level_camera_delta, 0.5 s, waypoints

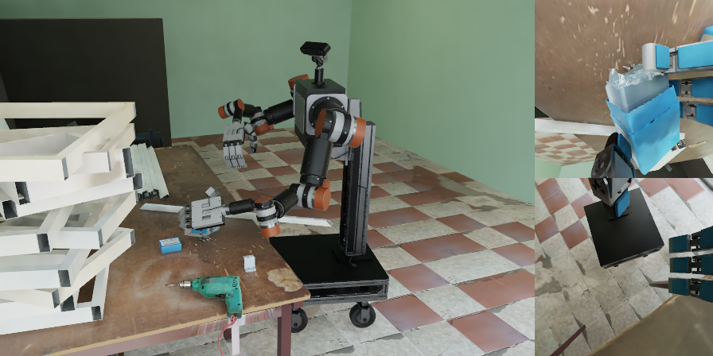R -99 719 2303, 31 87 39, 62 -50 61, 79, tips -101 -51 144, -124 -147 145, -98 -166 142, -69 -180 139. L -235 764 1662, 16 69 70, -80 51 -32, 43, tips -101 56 141, -116 142 143, -81 146 139, -29 113 99. Base. Head 35 36. Camera 856, 0 34 94, 100 0 0

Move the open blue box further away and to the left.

R500500500500500500501t500499500i500501500m500501500r500501500 L498494479463501481493t500500500m500501500r500500500 B500500500
